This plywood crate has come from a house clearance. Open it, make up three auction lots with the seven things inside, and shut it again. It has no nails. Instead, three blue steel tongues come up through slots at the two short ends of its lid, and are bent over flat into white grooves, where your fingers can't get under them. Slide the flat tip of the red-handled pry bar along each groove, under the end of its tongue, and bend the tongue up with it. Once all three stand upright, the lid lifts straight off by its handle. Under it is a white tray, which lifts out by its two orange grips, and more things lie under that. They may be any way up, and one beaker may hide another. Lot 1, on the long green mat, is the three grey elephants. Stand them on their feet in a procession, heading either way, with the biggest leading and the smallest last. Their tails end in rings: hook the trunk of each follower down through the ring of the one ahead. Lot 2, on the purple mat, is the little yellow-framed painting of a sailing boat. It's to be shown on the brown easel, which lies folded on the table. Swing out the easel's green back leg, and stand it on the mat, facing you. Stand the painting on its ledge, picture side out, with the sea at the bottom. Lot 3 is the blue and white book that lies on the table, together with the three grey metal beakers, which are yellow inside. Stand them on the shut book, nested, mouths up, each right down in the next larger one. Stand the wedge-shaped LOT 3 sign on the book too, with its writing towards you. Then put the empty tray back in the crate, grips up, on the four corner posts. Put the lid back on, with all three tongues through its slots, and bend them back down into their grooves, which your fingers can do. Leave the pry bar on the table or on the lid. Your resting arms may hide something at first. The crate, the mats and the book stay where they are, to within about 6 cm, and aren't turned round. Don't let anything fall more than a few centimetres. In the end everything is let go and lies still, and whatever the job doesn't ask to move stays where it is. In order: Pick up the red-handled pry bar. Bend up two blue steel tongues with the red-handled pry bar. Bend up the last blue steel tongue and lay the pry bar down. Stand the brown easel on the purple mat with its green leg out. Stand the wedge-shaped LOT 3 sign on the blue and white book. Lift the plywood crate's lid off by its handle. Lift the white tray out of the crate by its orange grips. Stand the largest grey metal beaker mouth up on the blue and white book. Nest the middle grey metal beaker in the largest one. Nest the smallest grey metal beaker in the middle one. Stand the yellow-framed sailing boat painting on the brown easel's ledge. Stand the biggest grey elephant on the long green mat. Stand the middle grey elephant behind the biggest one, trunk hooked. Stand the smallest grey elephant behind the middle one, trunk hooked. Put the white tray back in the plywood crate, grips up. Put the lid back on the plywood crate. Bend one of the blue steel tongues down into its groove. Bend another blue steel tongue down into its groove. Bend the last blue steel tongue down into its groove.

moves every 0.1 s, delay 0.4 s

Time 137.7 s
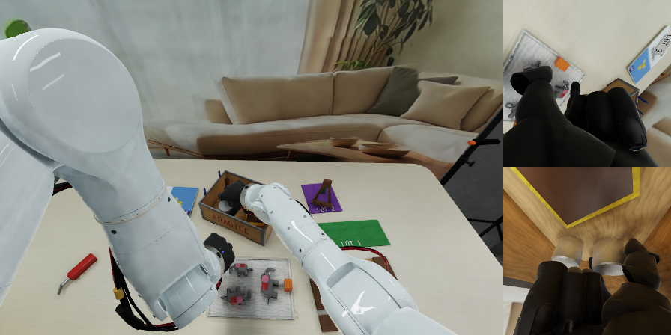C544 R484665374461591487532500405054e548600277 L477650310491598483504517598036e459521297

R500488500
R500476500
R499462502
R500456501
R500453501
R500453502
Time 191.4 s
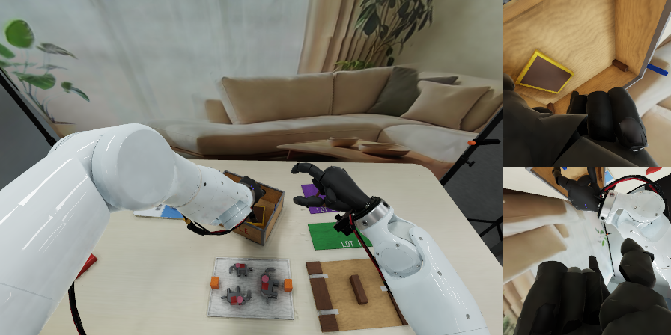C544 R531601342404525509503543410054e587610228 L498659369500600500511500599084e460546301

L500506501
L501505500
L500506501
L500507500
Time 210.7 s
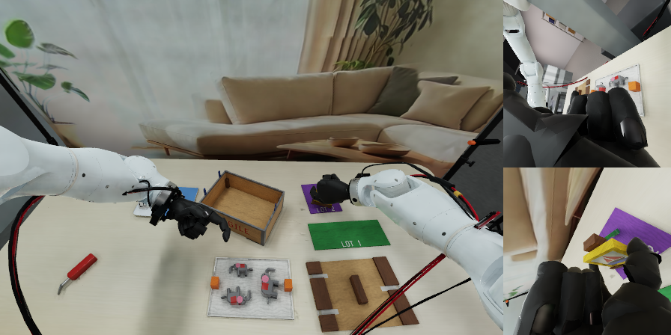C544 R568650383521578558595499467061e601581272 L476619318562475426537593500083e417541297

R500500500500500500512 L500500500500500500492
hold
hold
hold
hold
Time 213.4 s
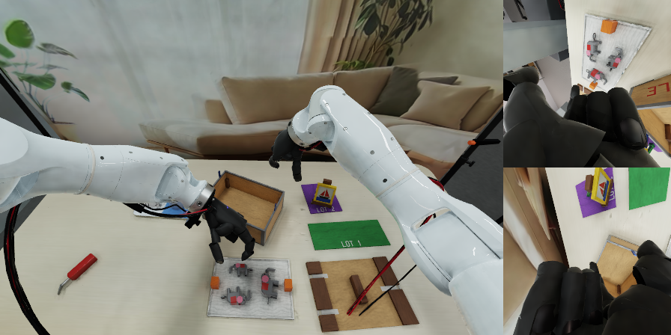C544 R534615377524595479549469419077e578576291 L489632312507547412573558537055e419541298

R495495501498502501500 L511505493513511495500
L511505493513510495500
L510506493514511495500
Re504494501 L510506492514511495500
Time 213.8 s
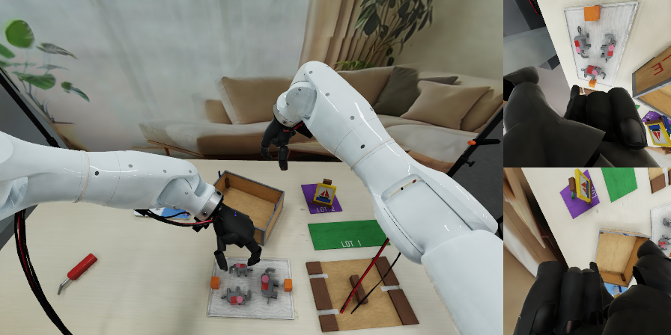C544 R525607378516590460534457416077e566567298 L493636310496568427583543535055e415544297

Re505493501 L510506492514511495500
R502499502 L509506492514511495500
L510506492514511495500
L510506492514511495500
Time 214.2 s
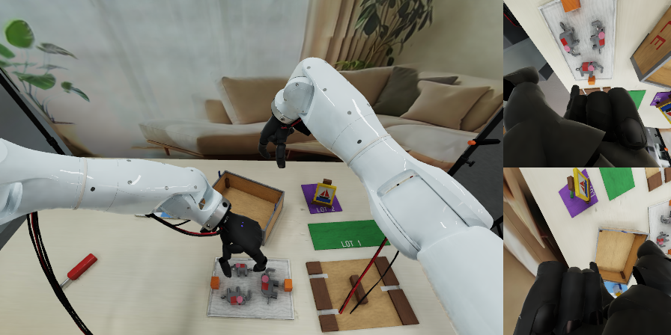C544 R525608377515590459534457417077e565566298 L496639308490582444590531530055e413545296

L509506492513511495500
L509506492513511496500
L508507492514511496500
L509508491514511496500
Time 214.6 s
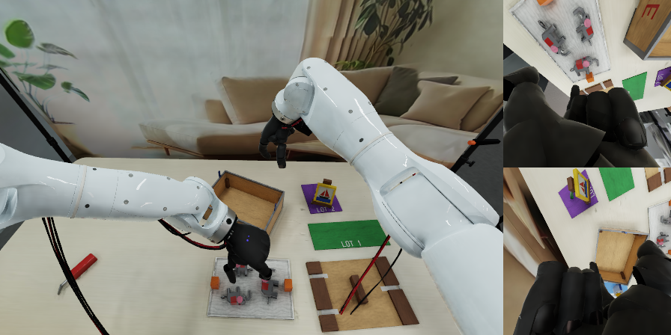C544 R525607378516590460534457416077e566565299 L500642307489593466596519520055e413547296

L508508490513511496500
L508508490513511496500
L508508491514511496500e507499503
Re504495501 L508508491514511496500e508499504
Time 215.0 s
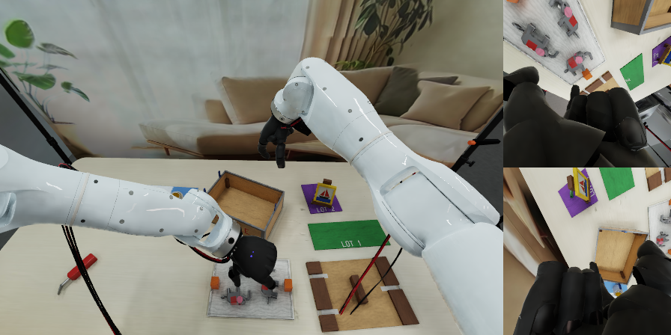C544 R525607378516590460534457416077e566564299 L503645305491599489599509508055e413547296

Re504495501 L507508492514511496500
R503500500 L507509492514511496500
L507509491513511496500
L506508491512510497500
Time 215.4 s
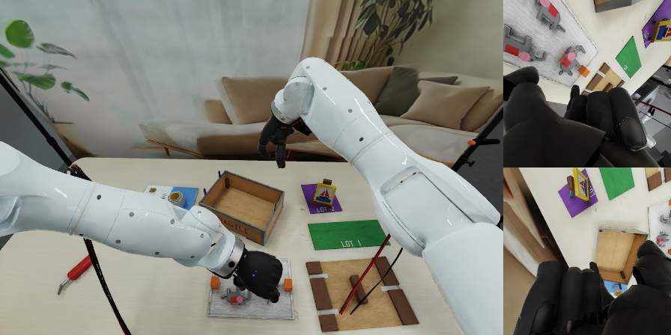C544 R524608378515590460534457416077e566564299 L507648303498599511600503493055e415548297

L505507493510508497500
L504506493508507498500
L503506494508507498500
L505506494509507498500
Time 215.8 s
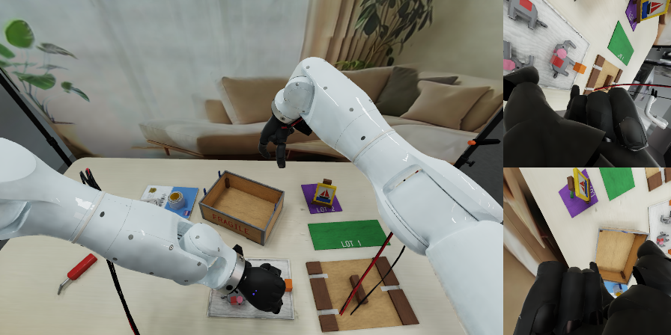C544 R525607378516590460534457416077e567563299 L510651302507595532598500478055e417550298

L504506494508507498500
L503504495505505498500
L500503497
hold
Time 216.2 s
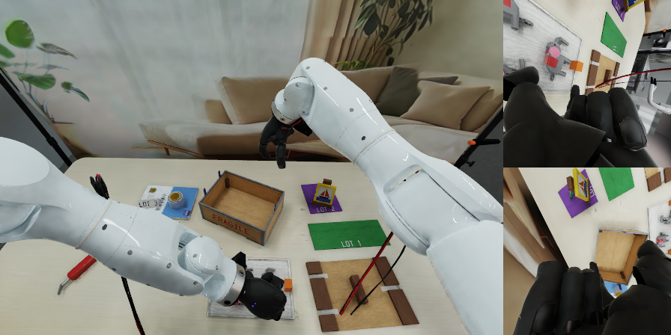C544 R525608378516590460534457416077e567563299 L512653300514589544595500469055e419551298

hold
hold
L503510504
L505518507
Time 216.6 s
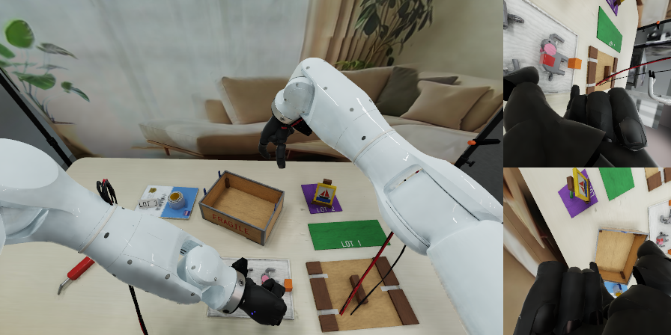C544 R525608378516590460534457416077e567563299 L513654299518587547594499465055e421552299

L504519508
L503511505
L503509505
L503509505
L502508505
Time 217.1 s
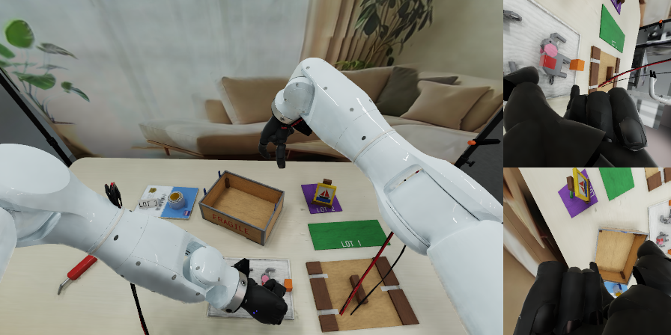C544 R525608378516590460534457416077e567563299 L514658300518587547593500464055e423555299

L502507504
L502505504
L500505504
L500505504
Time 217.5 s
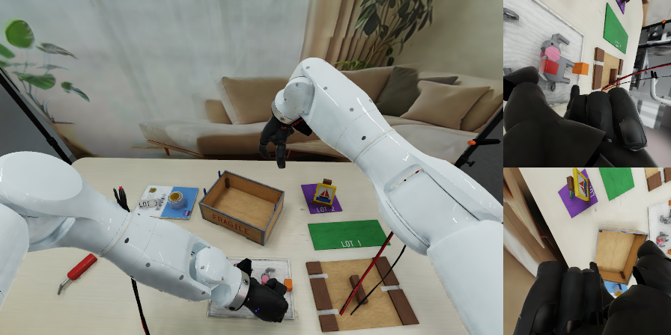C544 R525608378516590460534457416077e567563299 L515663303518587547594500465055e425559299

L500506504
L500503502
hold
hold
